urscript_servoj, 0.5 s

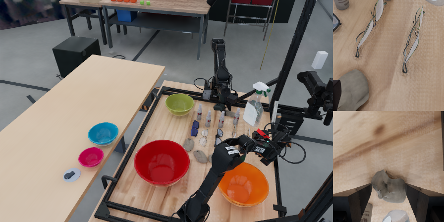R joints 18 52 12 -33 -17 -45, -93 -336 14, -36 16 -92, -42 -91 0, 56. L joints -41 115 76 -10 -44 -39, -231 17 123, 21 -80 -56, -97 -25 -1, 79. Camera -33 887 981, 21 -74 -64, -96 -27 0
servoj([0.3075, 0.9063, 0.2011, -0.5825, -0.3029, -0.7862]) # right
rq_move(78) # right
servoj([-0.7182, 2.0149, 1.3272, -0.1765, -0.7709, -0.6725]) # left
rq_move(1) # left

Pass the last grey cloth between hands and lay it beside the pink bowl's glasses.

servoj([0.3074, 0.8635, 0.2402, -0.6641, -0.3030, -0.7863]) # right
rq_move(97) # right
rq_move(0) # left
